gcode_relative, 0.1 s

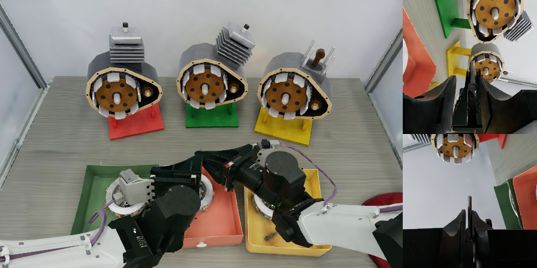R 351 -4 163, 69 70 -16, -26 3 -97, 5. L 329 21 162, 96 -2 -26, 26 -4 96, 31. Camera 4 0 709, 60 1 -80, 2 -100 0

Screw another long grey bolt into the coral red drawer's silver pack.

T1 G91 G1 X1.0 Y0.0 Z0.9 A0.1 B-0.3 C0.1 S0.0
T2 G91 G1 X0.0 Y-0.4 Z0.0 A0.4 B0.0 C-0.3 S31.4
